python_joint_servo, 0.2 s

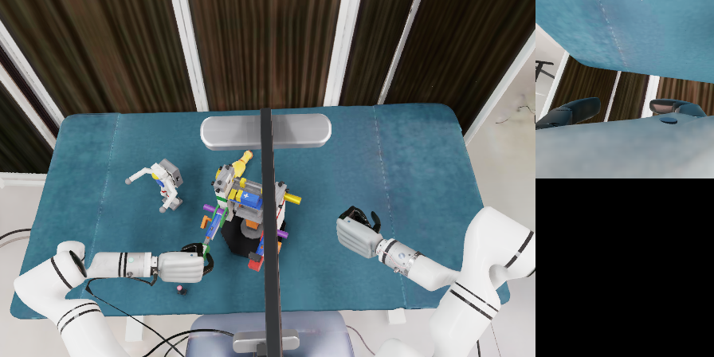R joints 65 -47 -35 -119 -87 75 -89, 393 -251 257, 72 -34 -60, 24 94 -24, 50, tips -12 92 128, -26 131 150, -24 69 86, -40 74 74, -55 78 62. L joints -58 -78 27 -54 124 95 43, 356 156 159, 65 -33 -68, -44 -90 2, 27, tips -12 95 120, 3 121 150, 10 72 83, 28 75 80, 45 79 71. Camera -43 0 1238, 49 -2 -87, -6 -100 -1
right.servo_j([1.127, -0.814, -0.604, -2.078, -1.527, 1.305, -1.556])
right.gripper.move(0.050)
right.move_thumb(-0.012, 0.092, 0.128)
right.move_index(-0.026, 0.131, 0.150)
right.move_middle(-0.024, 0.069, 0.086)
right.move_ring(-0.040, 0.074, 0.074)
right.move_little(-0.055, 0.078, 0.062)
left.servo_j([-1.014, -1.364, 0.471, -0.947, 2.157, 1.650, 0.743])
left.gripper.move(0.027)
left.move_thumb(-0.012, 0.095, 0.120)
left.move_index(0.003, 0.121, 0.150)
left.move_middle(0.010, 0.072, 0.083)
left.move_ring(0.028, 0.075, 0.080)
left.move_little(0.045, 0.079, 0.071)

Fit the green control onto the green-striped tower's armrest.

right.gripper.move(0.055)
right.move_thumb(-0.011, 0.092, 0.128)
left.servo_j([-1.012, -1.386, 0.468, -0.888, 2.159, 1.679, 0.711])
left.gripper.move(0.000)
